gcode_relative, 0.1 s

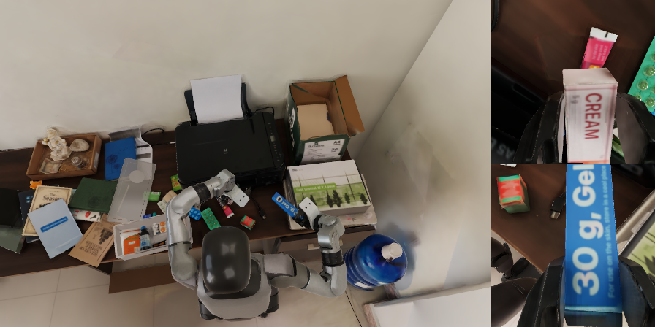R 212 -242 149, 52 48 -71, 68 -74 -1, 31. L 311 9 111, 0 0 -100, -72 69 0, 31. Camera -158 -34 1131, 52 -3 -85, -6 -100 0

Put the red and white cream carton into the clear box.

T1 G91 G1 X0.0 Y0.0 Z0.0 A0.0 B0.0 C0.0 S0.0
T2 G91 G1 X1.4 Y16.7 Z-0.2 A-0.1 B0.1 C3.5 S24.1
